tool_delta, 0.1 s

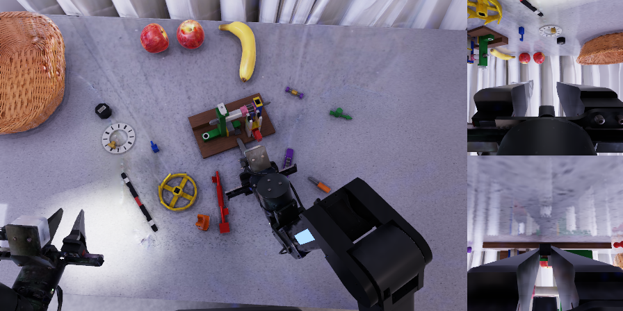R 38 746 248, -31 52 79, -93 0 -37, 12. L -292 576 91, 6 40 91, -100 0 7, 35. Camera 766, 0 94 34, 100 0 0

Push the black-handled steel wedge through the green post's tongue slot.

R493499500501497500488 L500500500500500500499
